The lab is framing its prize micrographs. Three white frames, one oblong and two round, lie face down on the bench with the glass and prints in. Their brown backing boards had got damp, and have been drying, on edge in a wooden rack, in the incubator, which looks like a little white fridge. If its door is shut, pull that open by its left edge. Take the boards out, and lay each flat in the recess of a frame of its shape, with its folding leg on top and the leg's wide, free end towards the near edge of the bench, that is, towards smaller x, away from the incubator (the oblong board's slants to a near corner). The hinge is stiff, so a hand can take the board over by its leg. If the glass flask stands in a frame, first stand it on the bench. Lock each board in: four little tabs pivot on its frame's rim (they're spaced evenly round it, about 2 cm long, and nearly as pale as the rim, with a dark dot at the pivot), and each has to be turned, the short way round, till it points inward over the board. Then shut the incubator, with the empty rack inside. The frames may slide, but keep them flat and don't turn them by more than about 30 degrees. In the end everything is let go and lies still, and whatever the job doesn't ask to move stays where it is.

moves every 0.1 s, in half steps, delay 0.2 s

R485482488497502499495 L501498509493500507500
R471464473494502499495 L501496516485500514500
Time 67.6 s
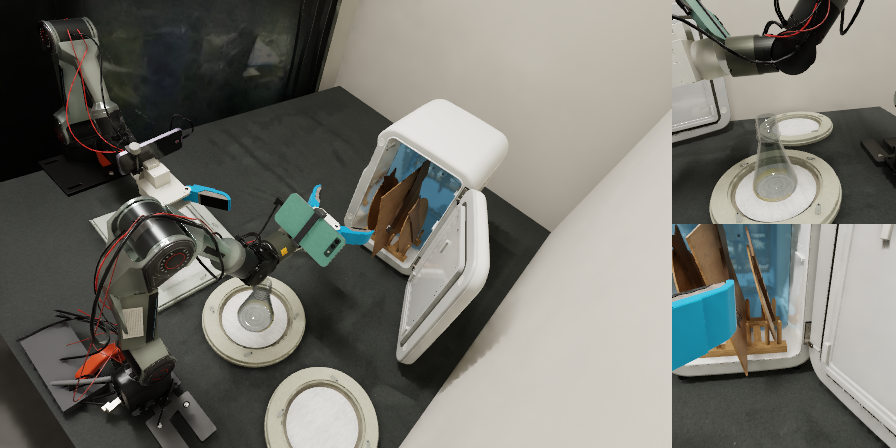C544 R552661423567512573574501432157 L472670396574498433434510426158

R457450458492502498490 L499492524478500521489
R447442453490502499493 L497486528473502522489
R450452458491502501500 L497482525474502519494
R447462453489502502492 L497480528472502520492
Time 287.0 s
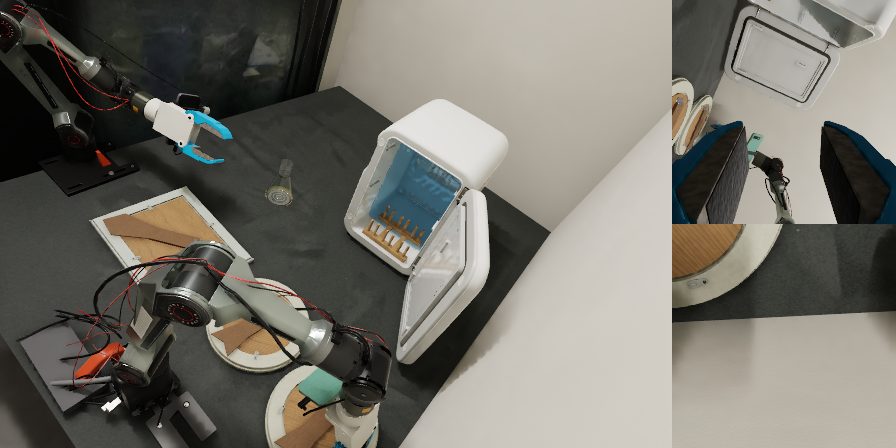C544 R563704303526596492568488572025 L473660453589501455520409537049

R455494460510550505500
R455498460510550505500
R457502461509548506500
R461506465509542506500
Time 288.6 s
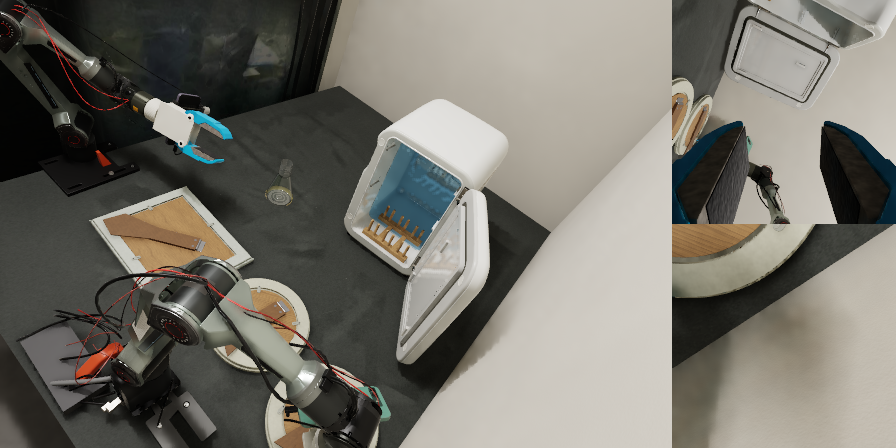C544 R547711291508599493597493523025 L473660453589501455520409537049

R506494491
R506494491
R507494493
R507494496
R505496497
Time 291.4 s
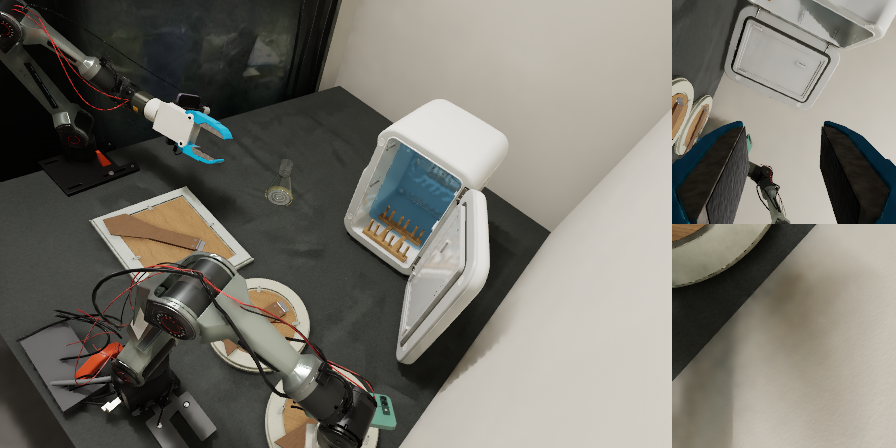C544 R547711291509599490599490497025 L473660453589501455520409537049

R487508520502534503500
R490508518502520503500
R495508518502508503500
R497508518
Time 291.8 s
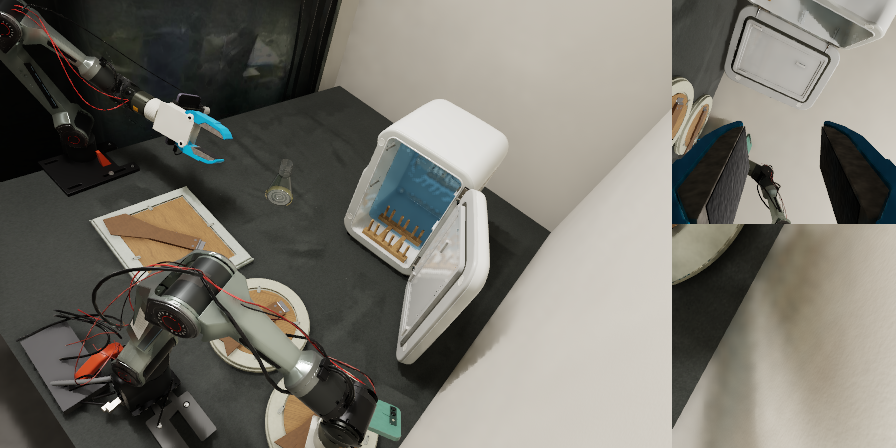C544 R547711292507599489597491476025 L473660453589501455520409537049

R498508520
R500508519
R502508518
R502508518
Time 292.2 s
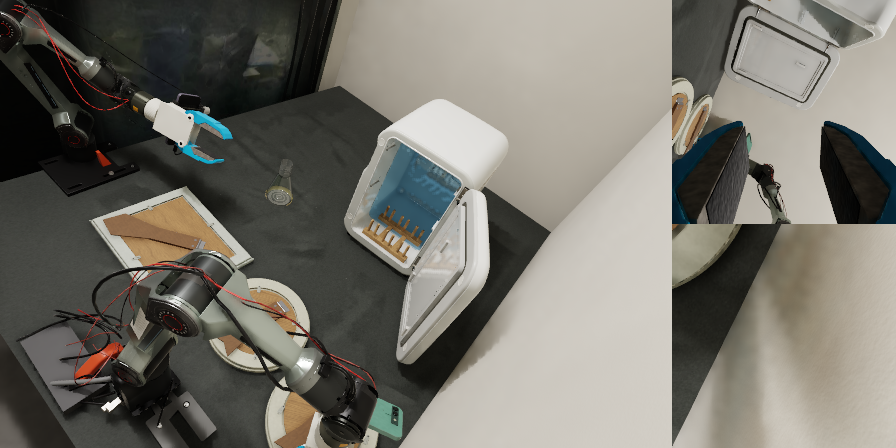C544 R547711293507599489596491474025 L473660453589501455520409537049

R505508518
R505508518
R505508518
R501506513
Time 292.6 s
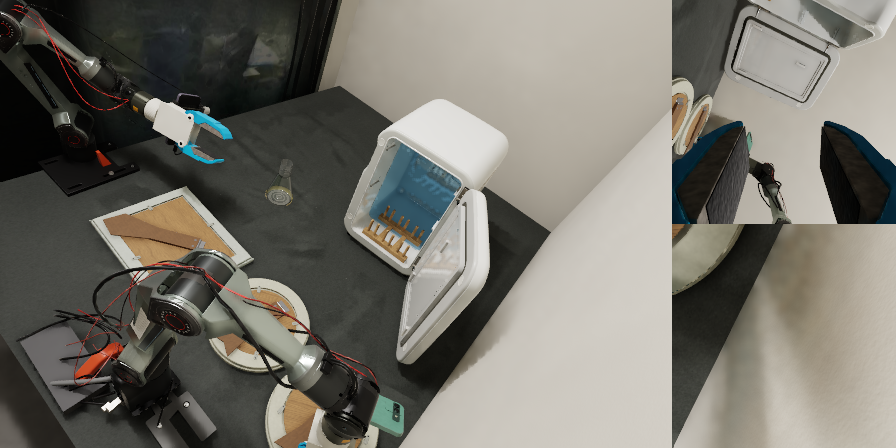C544 R548711295507599489596491474025 L473660453589501455520409537049

R499506510
R496506509
R496506509
R495504508
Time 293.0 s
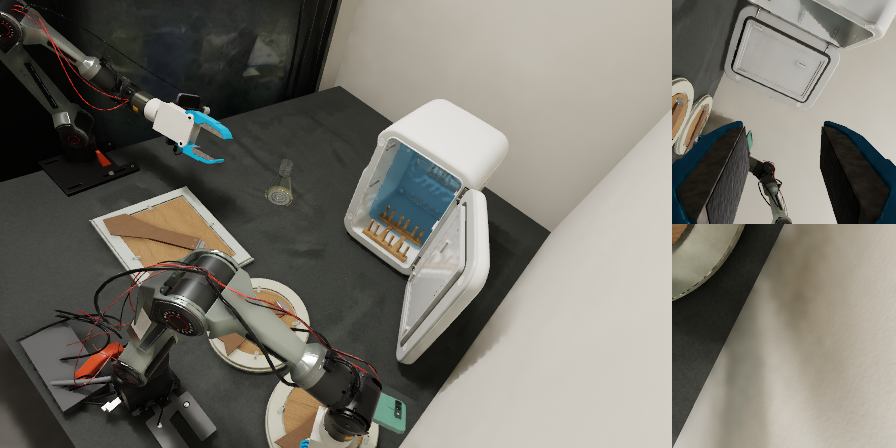C544 R549711296507599489596491474025 L473660453589501455520409537049

R493502507
R493498507
R493494504
R492484505501504502500
R492476505501506502500
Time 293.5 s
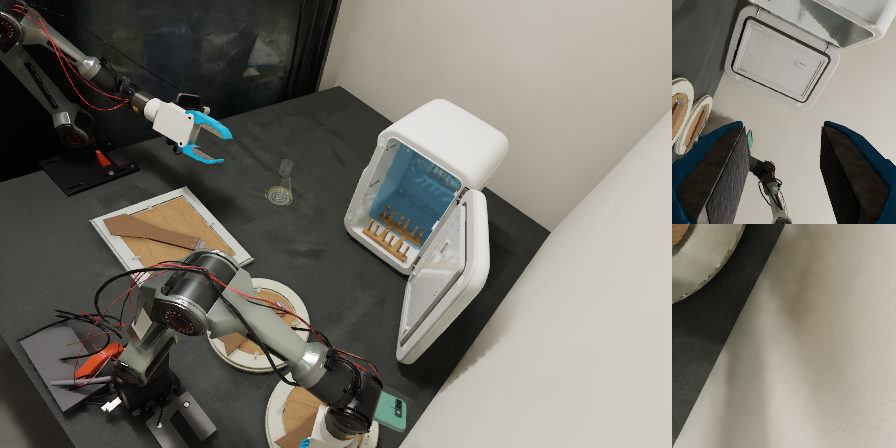C544 R549712296507599489596491474025 L473660453589501455520409537049

R490470511500518500500
R486468516502526499500
R482468521502538499500
R477472524502544499500
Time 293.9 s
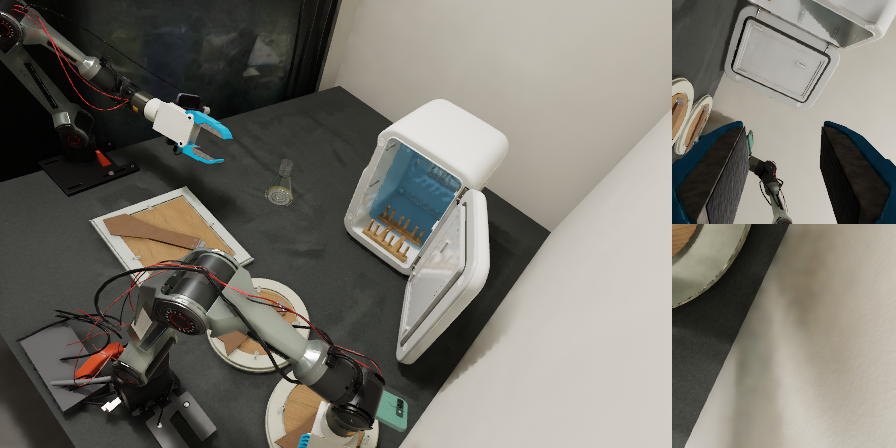C544 R548710298504599490595493469025 L473660453589501455520409537049

R474478526502550499500
R470482528503550501500
R469486526504550500500
R469486526504550500500
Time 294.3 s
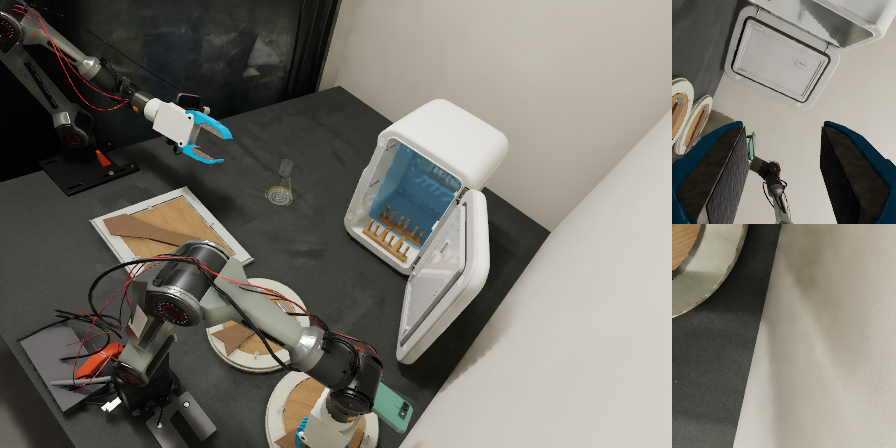C544 R545707302502600491584493446025 L473660453589501455520409537049

R469486526504550500500
R472486527503550498500
R472486527503550498500
R472488527504550500500
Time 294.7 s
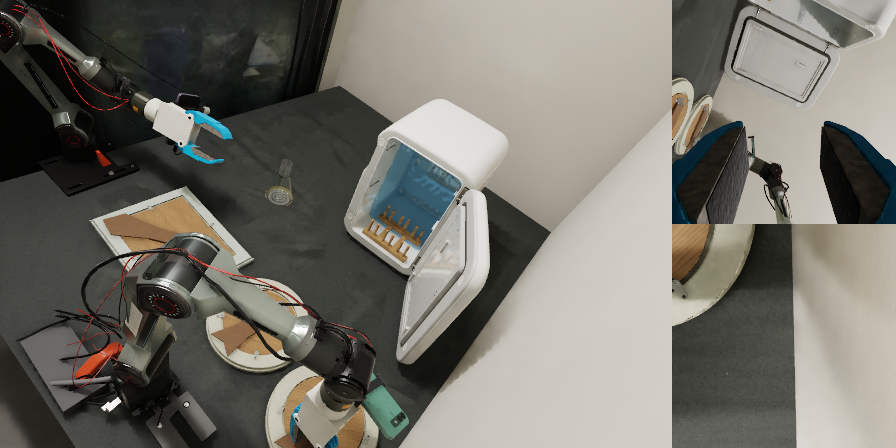C544 R541706307499600493566496425025 L473660453589501455520409537049

R476488525503552498500
R478490526503552498500
R477490527503550498500
R478490526503550498500
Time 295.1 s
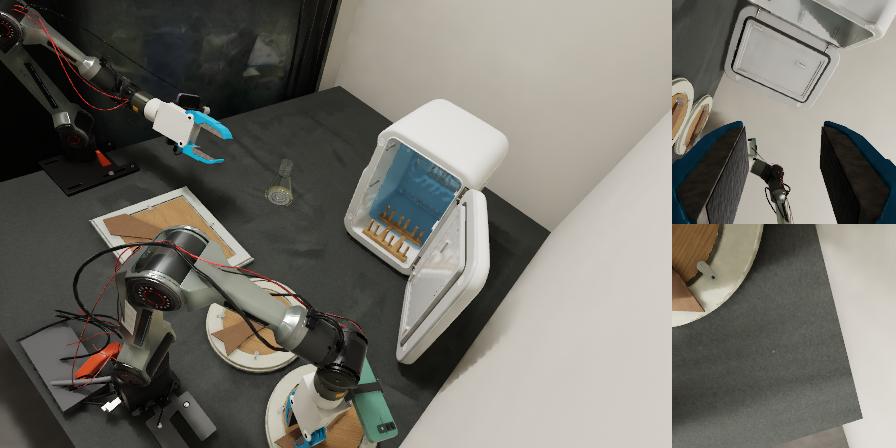C544 R537705312497600496542498409025 L473660453589501455520409537049

R485490514503534498500
R487492513502532496500
R487492513501528497500
R485492514502532499500
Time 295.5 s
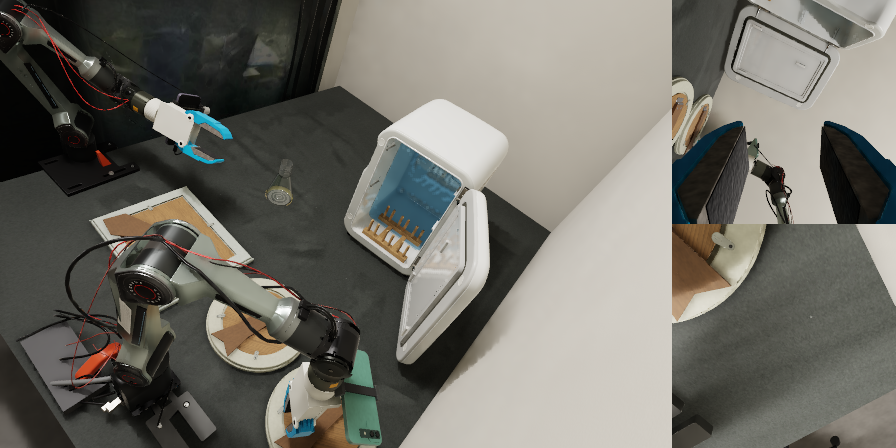C544 R534704316496600500519500402025 L473660453589501455520409537049

R489492509501522497500
R488494507501520497500
R486494509502520499500
R488494510502524499500
